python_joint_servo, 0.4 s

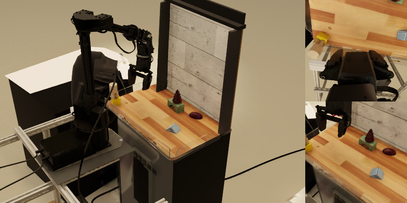R joints 20 1 26 2 75 6, 229 89 117, -20 -7 -98, 22 -97 2, 52. Camera -432 -883 775, 51 68 -53, 80 -60 0
arm.servo_j([0.347, 0.014, 0.461, 0.036, 1.313, 0.098])
arm.gripper.move(0.052)

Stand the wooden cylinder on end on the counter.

arm.servo_j([0.448, -0.020, 0.493, 0.045, 1.271, 0.131])
